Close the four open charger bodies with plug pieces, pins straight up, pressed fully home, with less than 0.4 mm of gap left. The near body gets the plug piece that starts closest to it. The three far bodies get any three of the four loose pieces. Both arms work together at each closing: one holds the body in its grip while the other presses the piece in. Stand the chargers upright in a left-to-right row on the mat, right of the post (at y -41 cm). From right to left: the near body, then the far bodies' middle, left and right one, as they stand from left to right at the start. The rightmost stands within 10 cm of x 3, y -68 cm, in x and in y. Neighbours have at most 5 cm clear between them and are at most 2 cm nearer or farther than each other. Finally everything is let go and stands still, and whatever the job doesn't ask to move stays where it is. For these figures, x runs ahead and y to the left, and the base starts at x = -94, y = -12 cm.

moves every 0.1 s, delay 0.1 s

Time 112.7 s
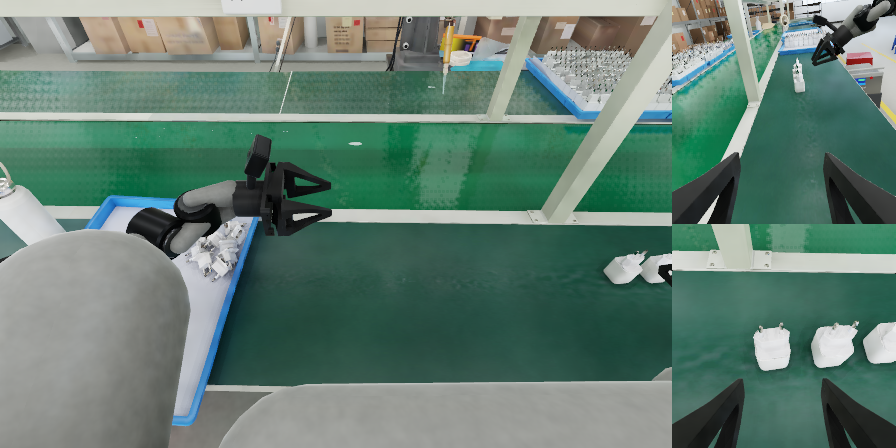C546 R637610330503562579600498498049e598592218 L498587348600504505504513401053e417570262

R497496498
R499496500
R498497499
R498498499
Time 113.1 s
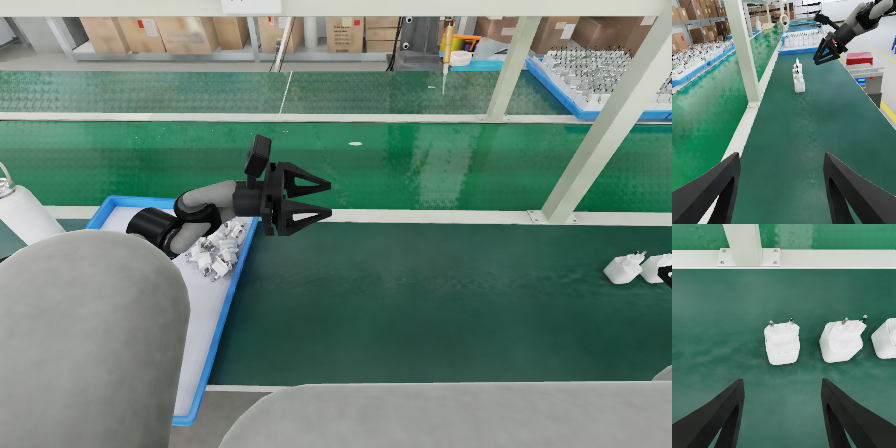C546 R636610329501562578600500499049e597593218 L498587348600504505504513401053e417570262

R498498500
hold
hold
hold
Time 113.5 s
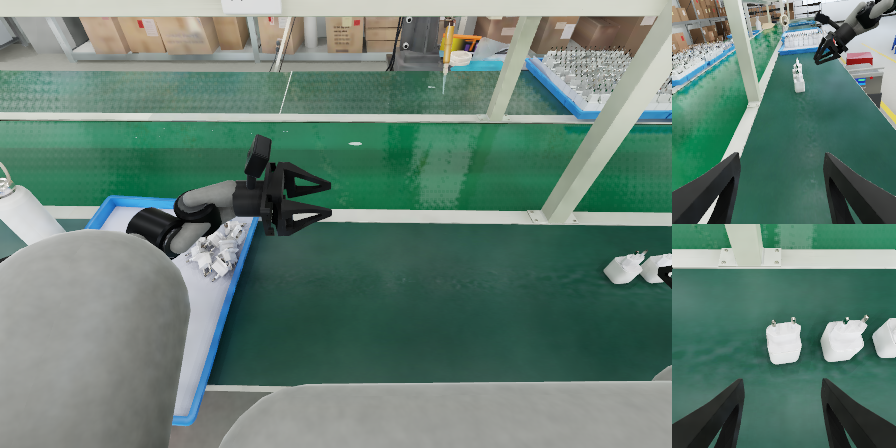C546 R635609329500562578600500499049e597593218 L498587348600504505504513401053e417570262

hold
hold
hold
hold
